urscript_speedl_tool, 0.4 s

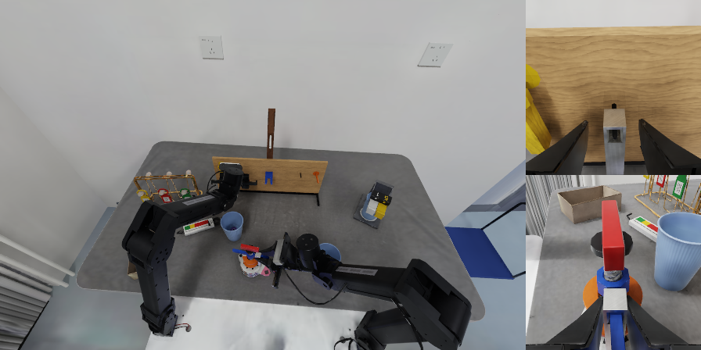R -6 730 296, -89 37 25, 27 0 96, 16. L -100 691 618, 4 44 90, 100 0 -5, 39. Camera 845, 1 75 67, 100 -1 0

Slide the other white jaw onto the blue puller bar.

speedl(in_tool([0.000, 0.000, 0.000, 0.00, 0.00, 0.00]), a=5) # right
rq_move(255) # right
speedl(in_tool([0.001, 0.000, 0.003, 0.00, 0.01, -0.01]), a=5) # left
rq_move(255) # left
